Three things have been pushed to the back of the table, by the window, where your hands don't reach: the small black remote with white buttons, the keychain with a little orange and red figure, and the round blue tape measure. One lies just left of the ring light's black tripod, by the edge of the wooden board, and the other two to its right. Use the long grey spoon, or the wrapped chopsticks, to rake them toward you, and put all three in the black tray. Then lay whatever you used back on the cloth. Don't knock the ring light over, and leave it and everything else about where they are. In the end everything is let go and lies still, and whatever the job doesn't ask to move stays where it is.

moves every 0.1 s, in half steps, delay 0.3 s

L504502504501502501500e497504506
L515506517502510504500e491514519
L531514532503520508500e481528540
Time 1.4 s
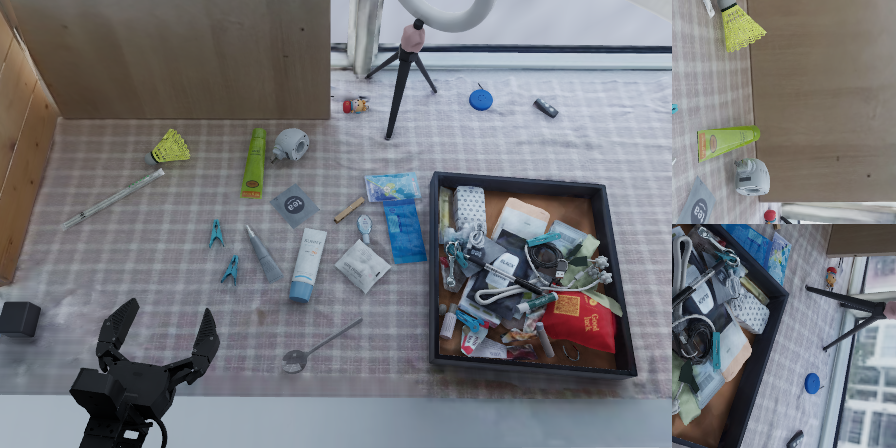C564 R611643284470557577593500536108e594658187 L440681310513527595599500486108e422655163

L538520547505526513500e474538560
L541528558505532518500e466544580
L538530571502538524500e460546597
L526532580501540528500e454540613
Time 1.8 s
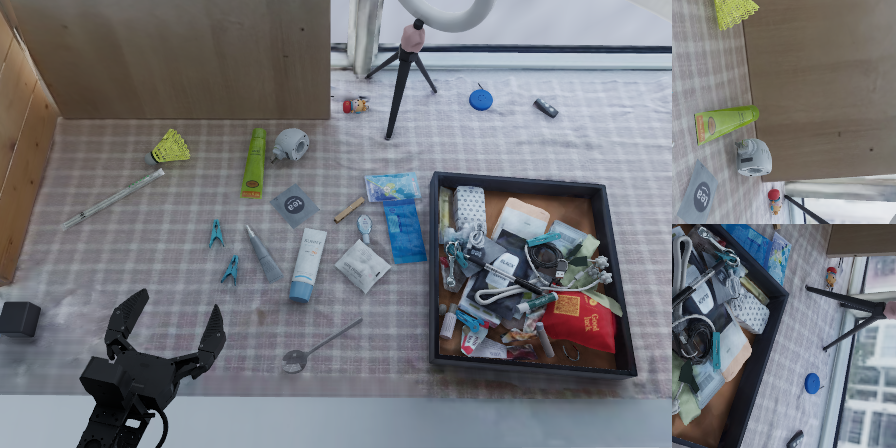C564 R611643284470557577593500536108e594658187 L444683314522526594597505476108e419658169

L508528587502538532500e451530625
L487530592498534537500e450518629
L462522596496530540500e450504632
L436508597496524540500e452488630
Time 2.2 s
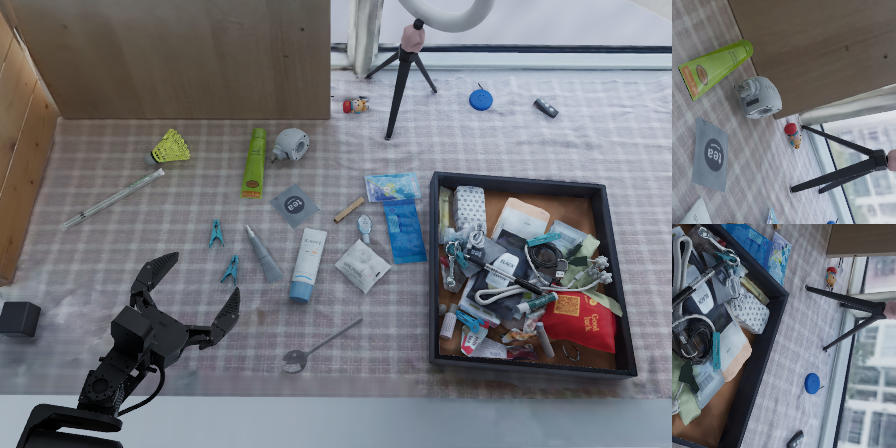C564 R611643284470557577593500536108e594658187 L451690327542531585584522450108e411666188

L412498593493518540500e453476620
L396486587490512537500e457466610
L389472577491506533500e462460596
L392466563491502527500e468458577
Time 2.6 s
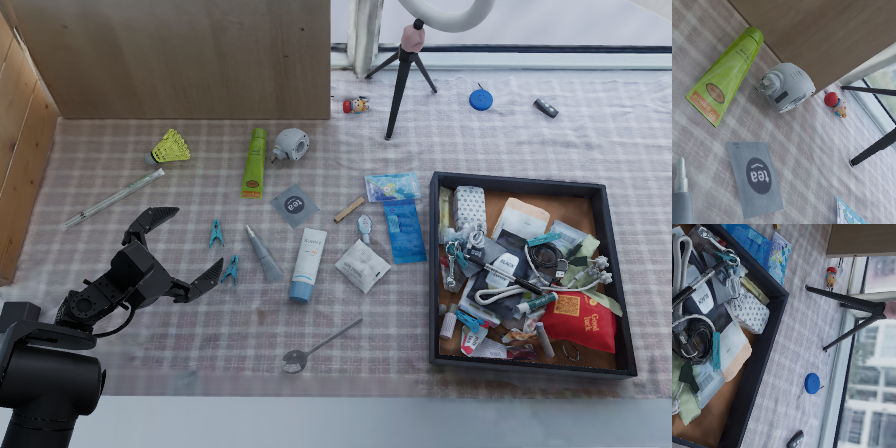C564 R611643284470557577593500536108e594658187 L442695345548548573562540433108e401666213

L404466547491498522500e474460560
L423468535493496516500e480468542
L454480520496498510500e488480524
L482492508e496492510
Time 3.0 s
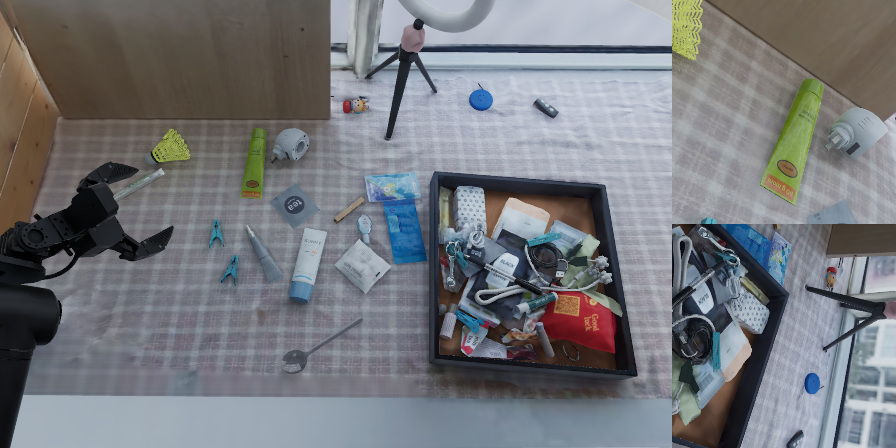C564 R611643284470557577593500536108e594658187 L421691358539564567549547427108e393658231

hold
hold
hold
hold
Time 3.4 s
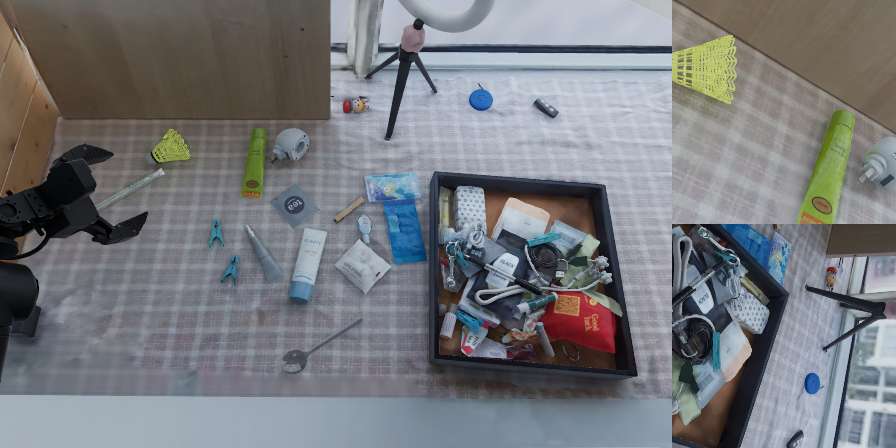C564 R611643284470557577593500536108e594658187 L413687362534567566547548426108e391655236

L497508503499500501500e503500506
L483528509490496505500e508496521
L469552515478494509500e514492543
L458566518468490514500e519482565
L448566517464488518500e522474576
L437556512461486521500e525464581
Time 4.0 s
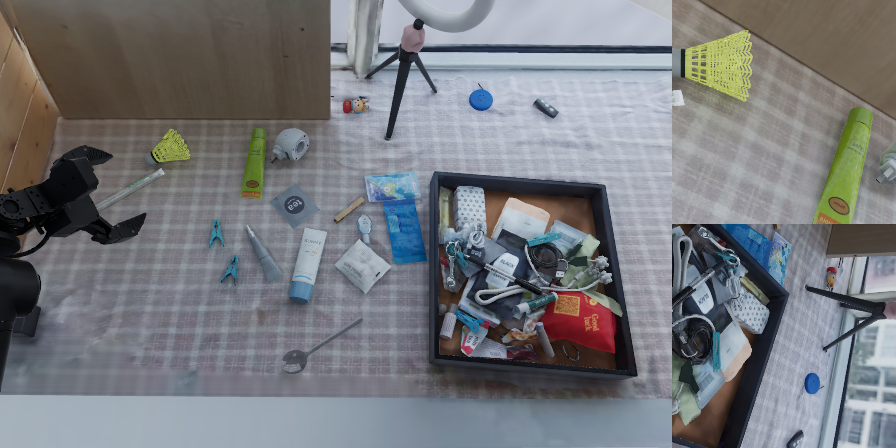C564 R611643284470557577593500536108e594658187 L410692363531572562547545424108e392654239

L428540504460482522500e527454586
L423516497461480524500e525446581
L425494492464482524500e525442573
L429478491471482522500e522444562
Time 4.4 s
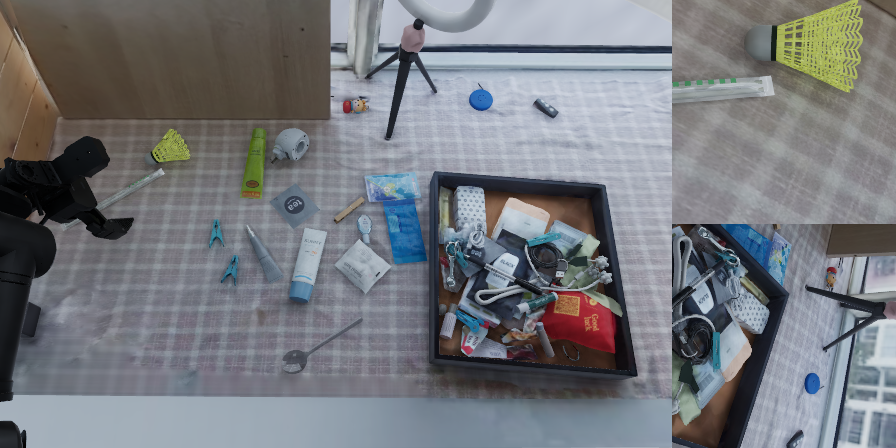C564 R611643284470557577593500536108e594658187 L398705364514590541549530418108e396648254

L443474490479484516500e517456543
L464480491488490510500e509472525
L486492498496496504500e505488510
hold
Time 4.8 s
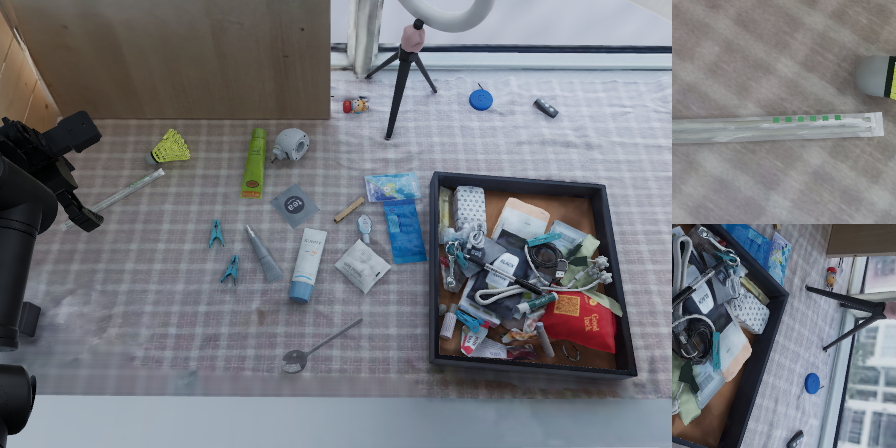C564 R611643284470557577593500536108e594658187 L382704362495598519556519419108e401638267

hold
hold
hold
L506506500500500500480
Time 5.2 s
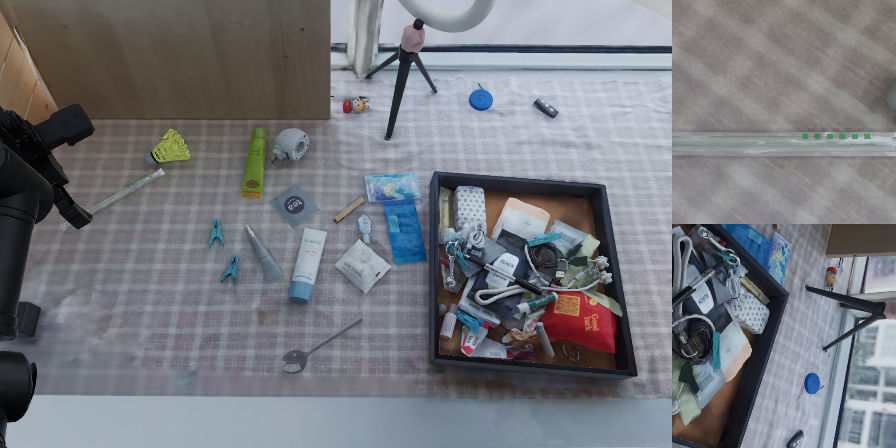C564 R611643284470557577593500536108e594658187 L379703361491598515558517420108e402635270

L508512497499500499480
L511516494499500499463
L511518494499498499472
L513518495499500499462
L511516497499500499473
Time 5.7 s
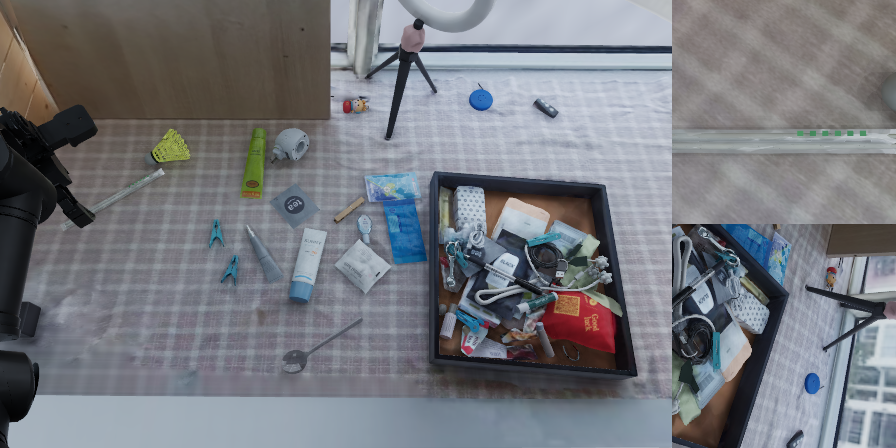C564 R611643284470557577593500536108e594658187 L380704361491599515558517420091e402636270

L510518495499500499470
L510520495499500499480
L507518496499500499484
L504516496499500499492
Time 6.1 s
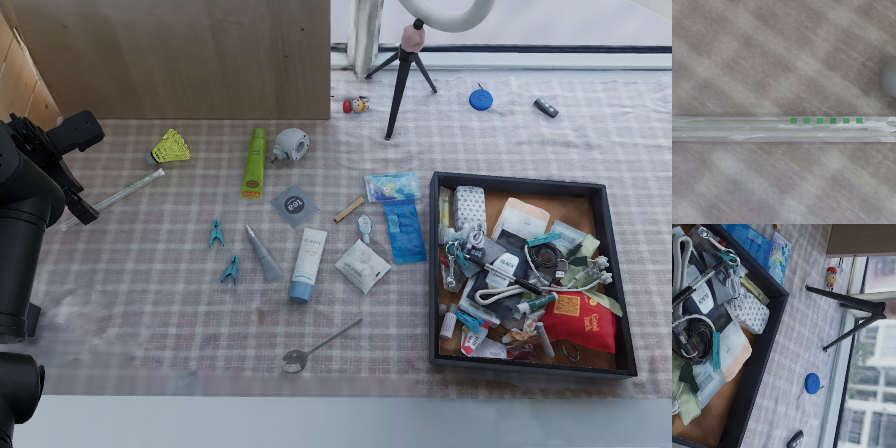C564 R611643284470557577593500536108e594658187 L382707360492599514558516420050e403637270

L503512497
L501510499
L501506499500500500469
L501502499500500500469
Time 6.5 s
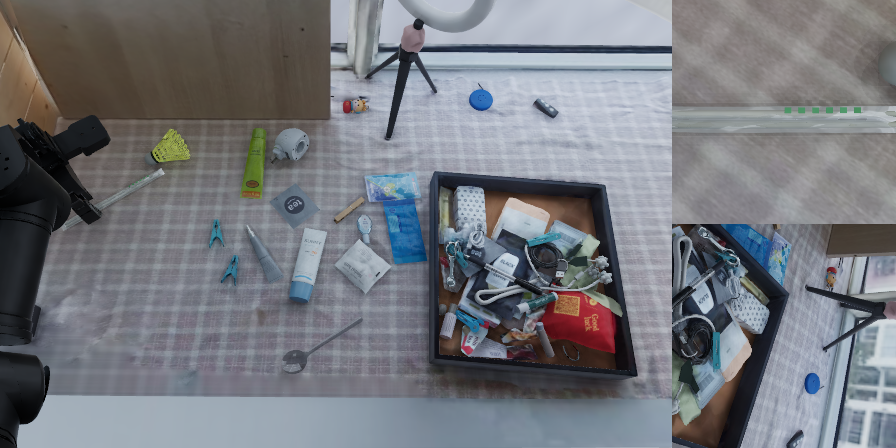C564 R611643284470557577593500536108e594658187 L383710360492599514558516420032e404638270

L501502499500500500478
L501502499500498500489
L501504499500500500489
L501504499500500500489
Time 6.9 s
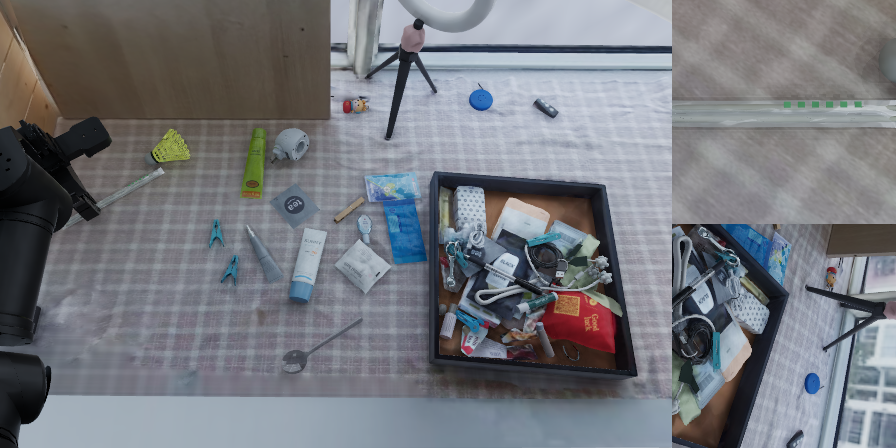C564 R611643284470557577593500536108e594658187 L383710360492599514558516420012e404638270

L501498499
L500492497
L501480496
L498472496
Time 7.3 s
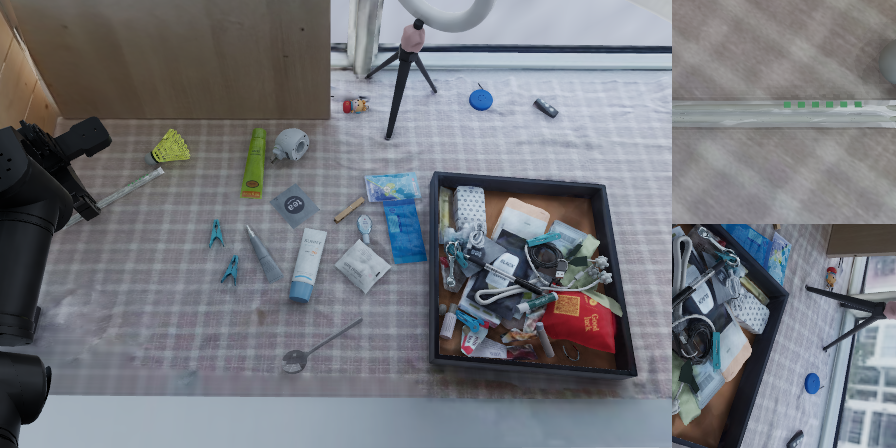C564 R611643284470557577593500536108e594658187 L383710360492599514559516421012e404638270

L500468497
L500466494
L500464494
L500466494
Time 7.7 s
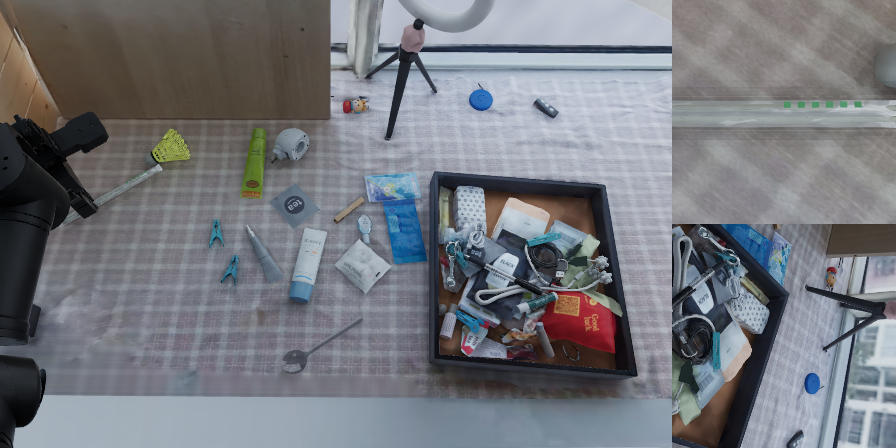C564 R611643284470557577593500536108e594658187 L384706359492599514559516421012e403638269

L500466494
L500464494
L500478497
L500494500e489490498
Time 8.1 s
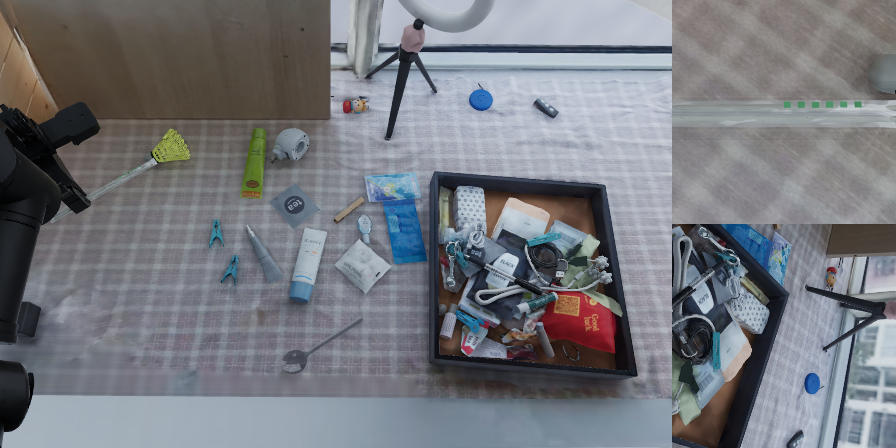C564 R611643284470557577593500536108e594658187 L384699358492599514559516421012e400637267

Le491492497
L497496500
hold
hold
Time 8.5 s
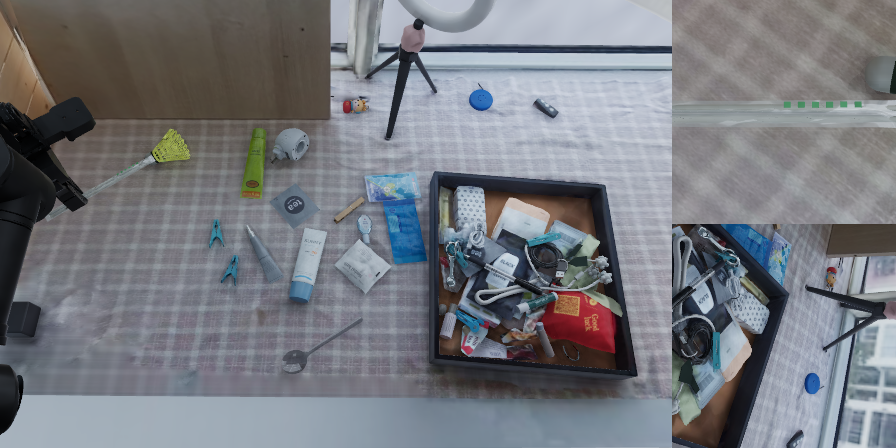C564 R611643284470557577593500536108e594658187 L384696357492599513559515421012e398636267

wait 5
L520488511503508500490e500496503
L578458537508528500490e506490511
L650422559514556502490e515480522
L715398557517578505490e521472531
L747392529517588508490e522468532
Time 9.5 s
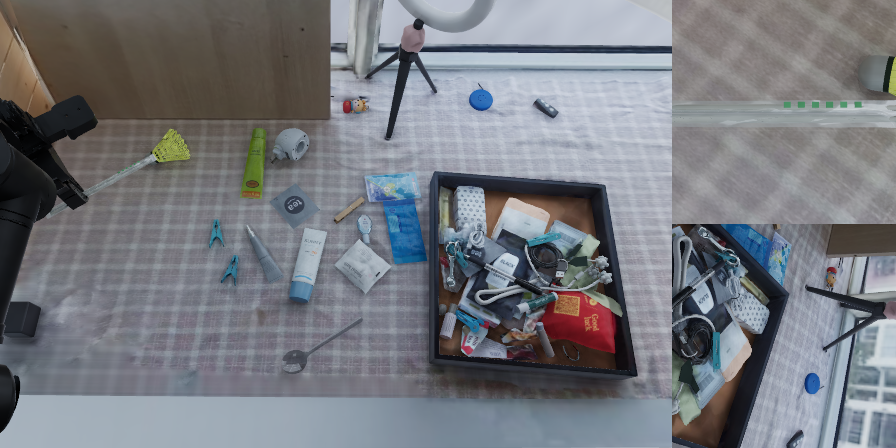C564 R611643284470557577593500536108e594658187 L387693359492599515555517418012e398635267

L747402491516590512490e521464531
L719424459512584514490e518466528
L670450445508568515490e516472521
L601472457505542510490e510482512
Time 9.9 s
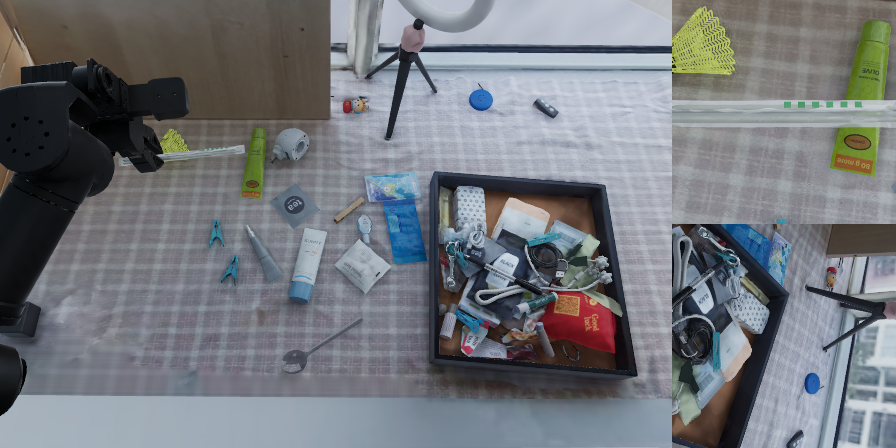C564 R611643284470557577593500536108e594658187 L430674367501596528504528404012e401630272

L540490480502518504490e502492504
L507498496
hold
hold
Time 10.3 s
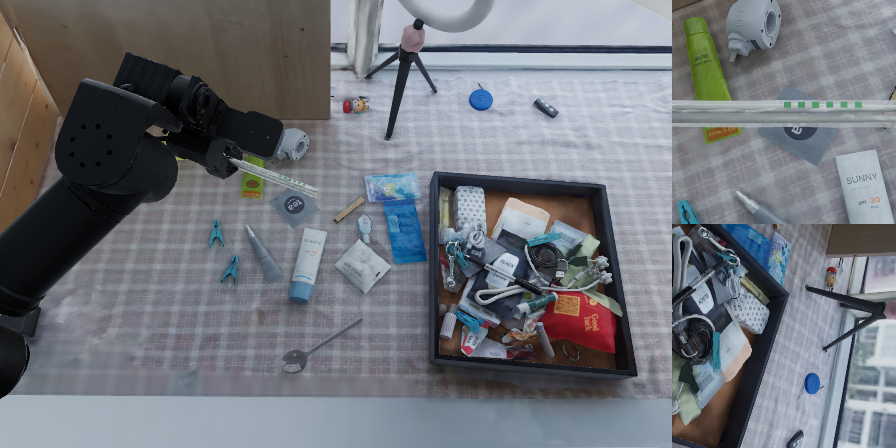C564 R611643284470557577593500536108e594658187 L459665359505595531464531412012e404625276

hold
R499502504e500502503
R493506513500498503500e497504509
R487512526503496506500e498510517
R481518540503494508500e495514526
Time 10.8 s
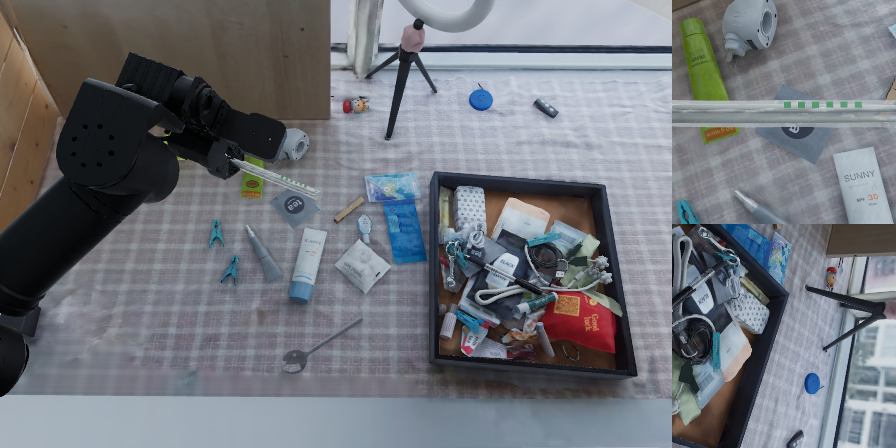C564 R610643284470557577593500536108e594658187 L460664358505595531463531413012e404625276

R470524552503490511500e493518537
R461528565503488511500e489520544
R447532577503486511500e487522551
R433534585503484511500e483524556
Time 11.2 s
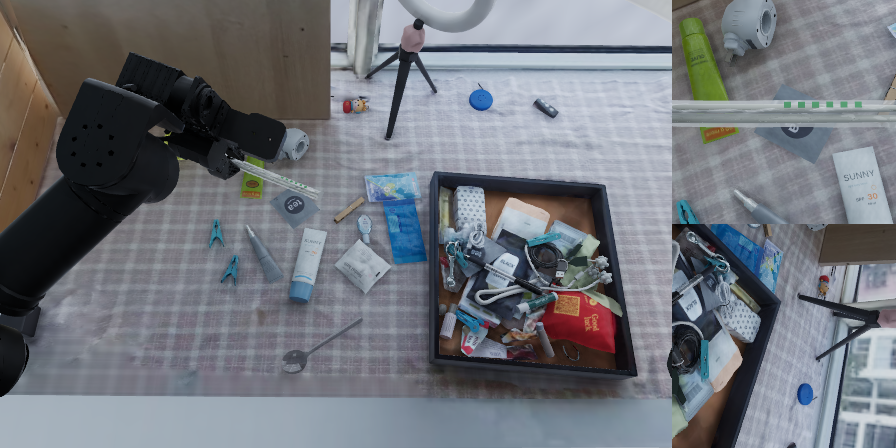C564 R607647292464554576591504540108e593661192 L460664358505595531463531413012e404625276

R418534593505482513500e481522561
R401532596506480511500e477522566
R386530598505476510500e475518570
R373528597503474506500e477514577
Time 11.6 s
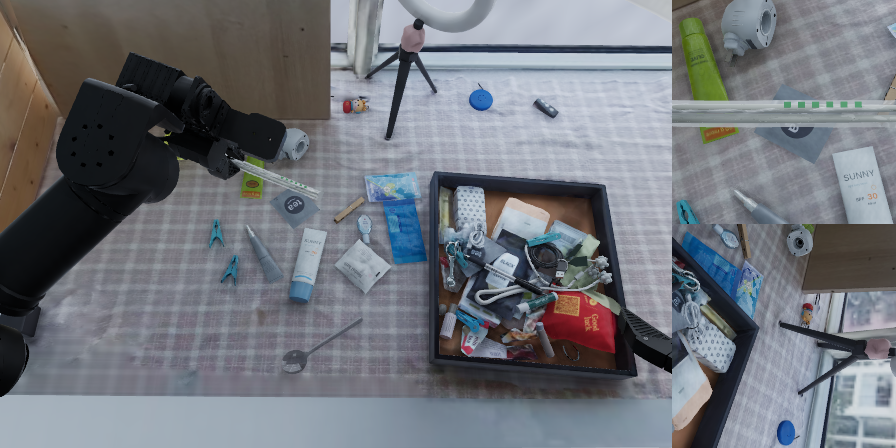C564 R597653306455550574587508548108e591664201 L460664358505595531463531413012e404625276

R360524593503474503500e475510579
R347518587504472501500e473506576
R338514578504472498500e473502576
R335512567504472496500e471498574
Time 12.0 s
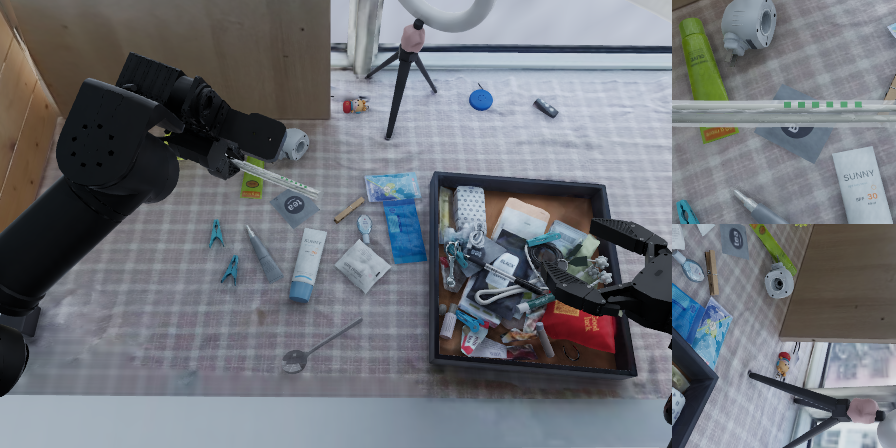C564 R574659326442546567578510561108e587667215 L460664358505595531463531413012e404625276

R335510556507470493500e471494572
R337510545507472490500e471492566
R344510532508474488500e472490562
R352508520510474487500e475488556
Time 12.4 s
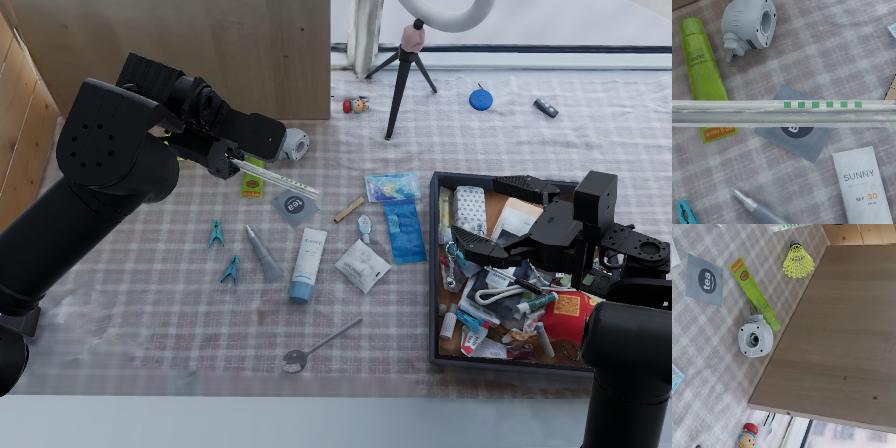C564 R543662341431546556565506575108e581668230 L460664358505595531463531413012e404625276

R366512511508476486500e476486552
R381512506508480486500e477486547
R397512502508482486500e481486540
R414510498508484488500e484486534
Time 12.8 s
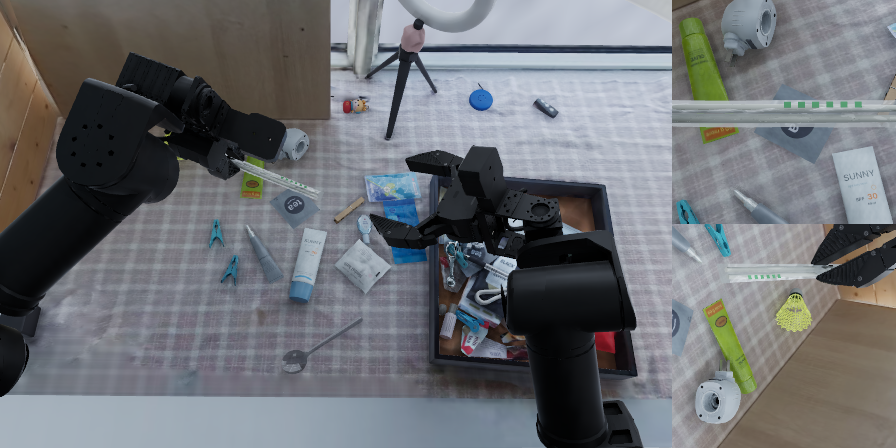C564 R513665347427550546551496586108e577665242 L460664358505595531463531413012e404625276

R431508498507488490500e487490526
R450508497505490491500e491492519
R470502497504494496500e493496510
R487500499e497498503
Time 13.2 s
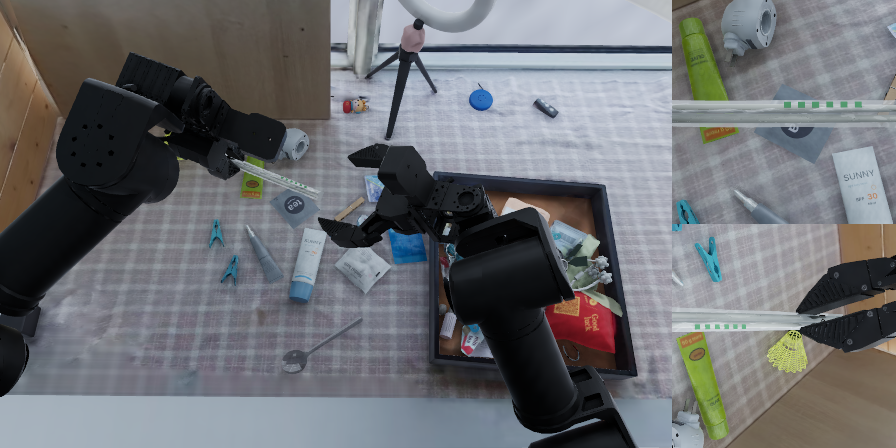C564 R495668348427555541540487591108e573663249 L460664358505595531463531413012e404625276

R494498500
R497498500
hold
hold
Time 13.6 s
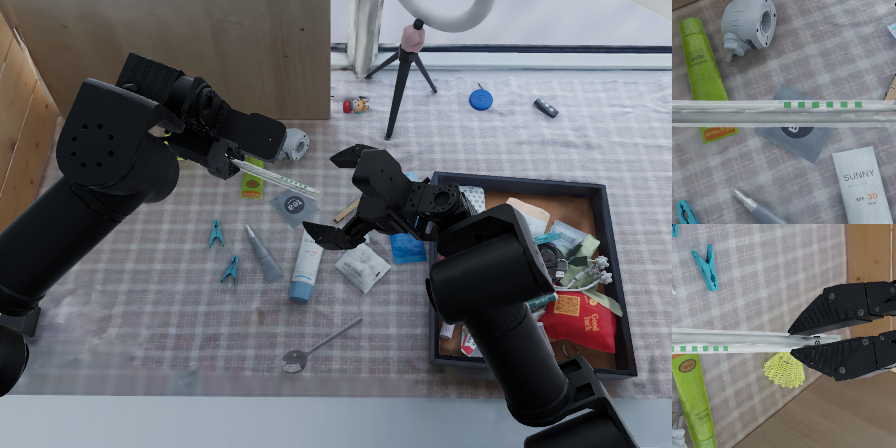C564 R490669347427556539537484592108e572662251 L460664358505595531463531413012e404625276

R497500500500500500460
R497500500500500500460
R497500500500500500460
R497498500500500500460
R499498501500500500460
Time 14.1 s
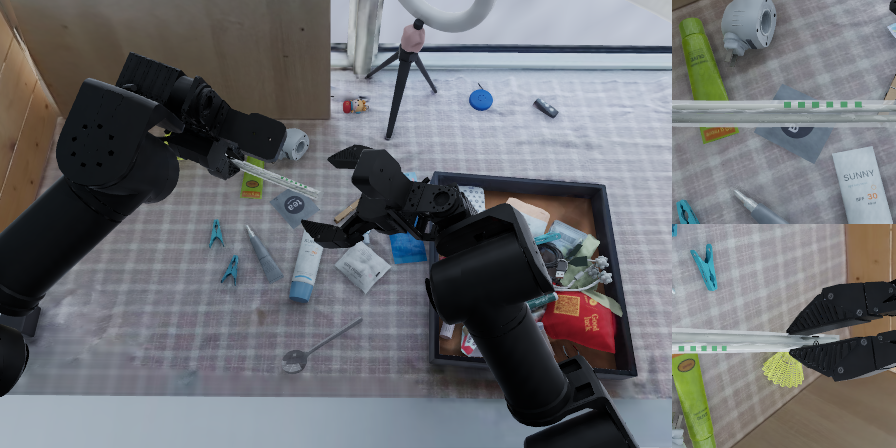C564 R490669347427556539537484592096e572662251 L460664358505595531463531413012e404625276

R500498500499500501460
R499500499499500501460
R499500499500500500465
R499500499500500500477
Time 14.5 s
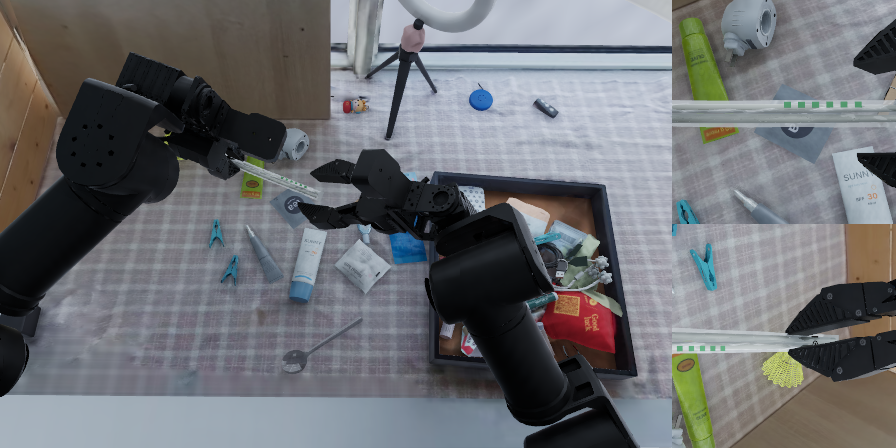C564 R489669348427556539537484592043e572662251 L460664358505595531463531413012e404625276

R500500500500500500489
R500500500500500500490
R500500500500500500489
L500502500500500500540
